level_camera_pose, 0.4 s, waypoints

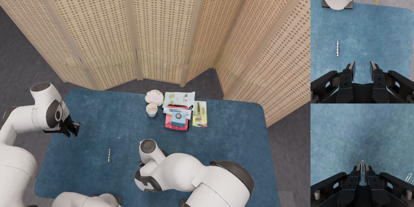R -32 1137 169, 1 100 -8, 96 2 26, 7. L -428 911 282, 1 96 -27, -100 1 -3, 29. Camera 1185, 0 90 45, 100 0 0
R492784292501600492596502526007 L393728321501596473400501497029

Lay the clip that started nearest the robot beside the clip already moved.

R525782290501599483600500504000
